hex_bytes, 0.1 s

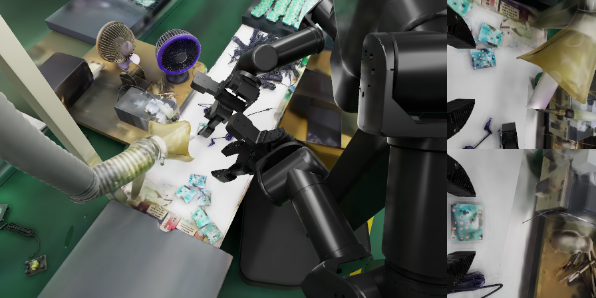R -66 814 608, -48 87 12, 25 0 97, 71. L -8 736 416, -64 73 25, 36 0 93, 68. Camera 849, 0 85 53, 100 0 0

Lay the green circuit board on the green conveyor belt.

7FB80084D80080080057B8008008008008008005A3
